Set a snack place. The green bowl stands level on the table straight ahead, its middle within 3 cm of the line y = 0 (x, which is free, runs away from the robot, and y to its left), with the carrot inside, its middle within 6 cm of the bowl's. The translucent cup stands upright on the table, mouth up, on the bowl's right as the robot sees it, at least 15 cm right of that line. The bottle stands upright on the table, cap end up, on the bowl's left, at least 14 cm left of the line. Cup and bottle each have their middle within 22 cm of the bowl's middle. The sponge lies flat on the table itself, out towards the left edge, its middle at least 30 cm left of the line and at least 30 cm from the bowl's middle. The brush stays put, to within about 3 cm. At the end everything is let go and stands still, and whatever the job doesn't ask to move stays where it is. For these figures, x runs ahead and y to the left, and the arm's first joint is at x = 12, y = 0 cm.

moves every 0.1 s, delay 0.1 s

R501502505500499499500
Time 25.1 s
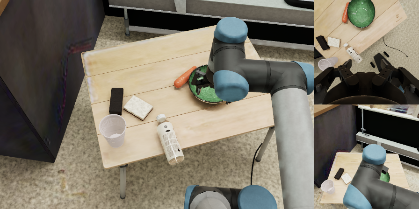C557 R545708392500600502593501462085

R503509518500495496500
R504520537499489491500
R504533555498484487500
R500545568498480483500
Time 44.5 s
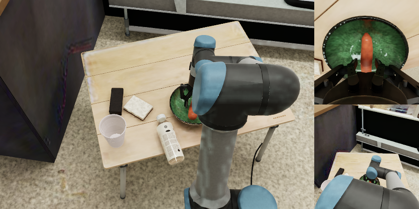C557 R539779428493594467598500479053

R500483501
R500484501
R500484501500500500533
R500483501500500500533
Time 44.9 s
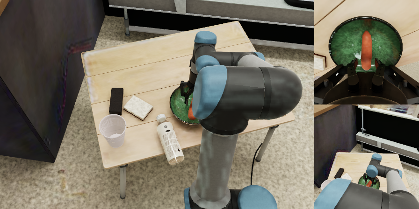C557 R539774428493594466598500479054

R500481501500500500531
R500481502501500500519
R500480501501500500507
R500482501
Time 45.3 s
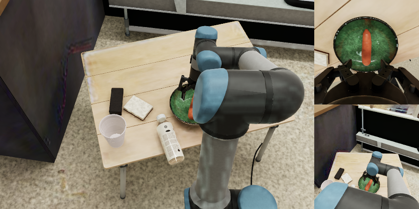C557 R539769428493594466598500479085

R500488501
R500494502
R500497501
R500498501
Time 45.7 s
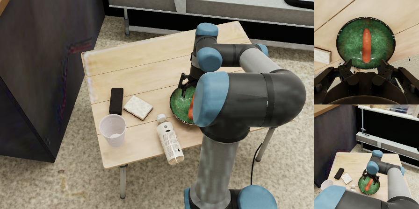C557 R539765428493594466598500479085

R500498501
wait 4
R490501490498495500500
R466504464492485500500
R440506430485472500500
R431506407481464500500
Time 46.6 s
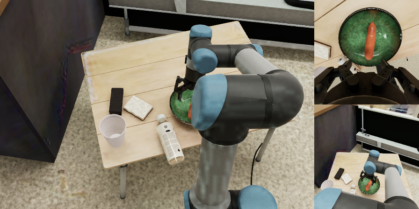C557 R532766421497592461600499490085

R442504405481464499500
R464502430487474499500
R484501465493488499500
R496501490498497500500
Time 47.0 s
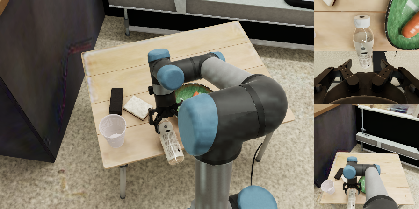C557 R514767392516582446596500528085

hold
hold
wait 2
R501507499
R501513499
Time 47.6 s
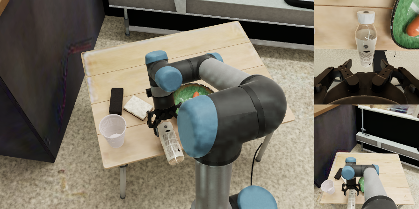C557 R513767391517582445596500530085

R500518499
R500517500
R500518499
R500517499
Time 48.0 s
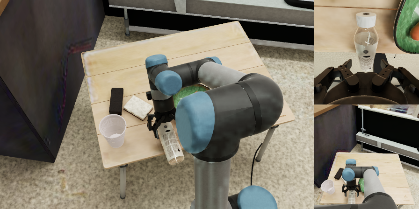C557 R513772391517582445595500530085

R500517499
R500515499
R500514499
R500512499
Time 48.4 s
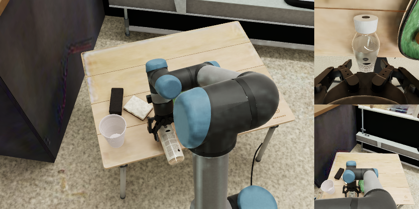C557 R513777391517582445595500530085

R500511499
R500507499
R500504499
R500501499500500500460
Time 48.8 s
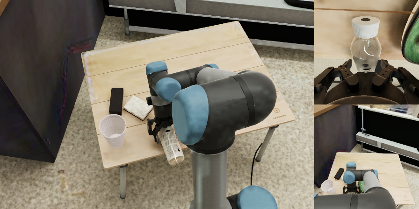C557 R513780391517582445595500530085

R500500499500500500460
R500499499500500500460
R500498500500500500460
R500498500500500500460
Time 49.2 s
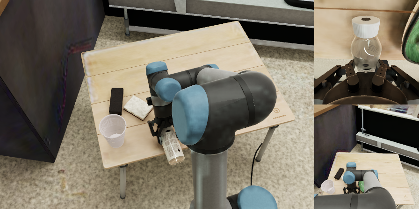C557 R513780391517582445595500530060

R500497500500500500460
R499491501500500500460
R499486501
R499482502
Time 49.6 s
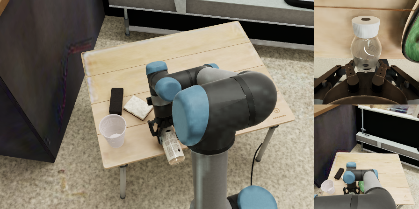C557 R513779390517582445595500530060

R500482501
R500486501
R500492501
R499497502
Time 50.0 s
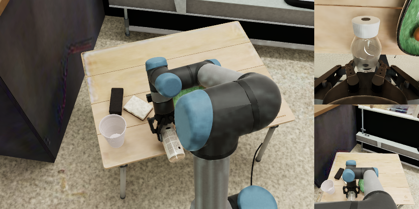C557 R513774390517581445595500530060

R499498502
R500498501
hold
hold
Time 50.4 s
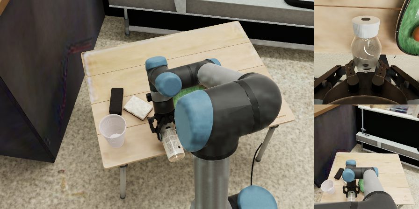C557 R513773391517582445595500530060

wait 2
R498495502508503499490
R497491503515506498490
R496488504521508498490
R496489504521508498490
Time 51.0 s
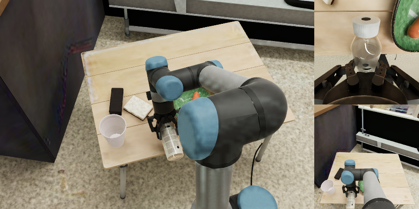C557 R513771391516587454597496525060

R496489503521507498490
R495489503521508498490
R496489503521508498490
R495490504522508499490
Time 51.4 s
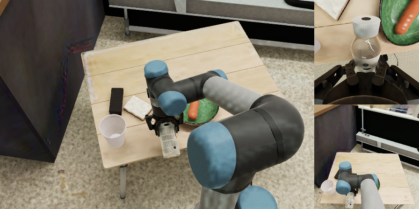C557 R511767393514596477598489513060

R496491503522507498490
R495492503522508498490
R496492503521508498490
R496492504521508498490
